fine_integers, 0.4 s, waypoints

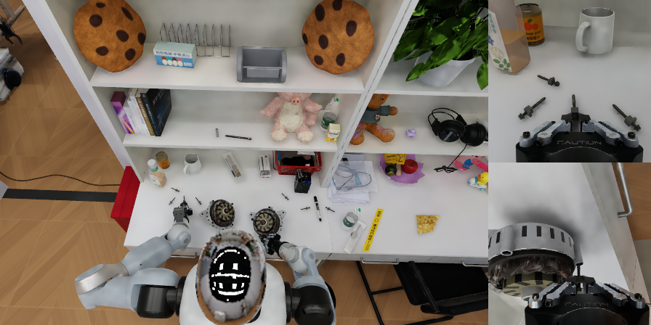R 338 -91 66, 52 48 -70, -85 40 -35, 10. L 522 306 8, 81 16 -57, 18 -98 -1, 10. Camera -143 -26 1368, 57 2 -82, 5 -100 1
33848,-9110,6611,-13929,18955,1116,1030,52235,30595,836,-26914,-2450,-14103,1004

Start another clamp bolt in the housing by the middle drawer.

33947,-8469,7982,-13916,18871,1055,0,52224,30611,837,-26932,-2461,-14093,0
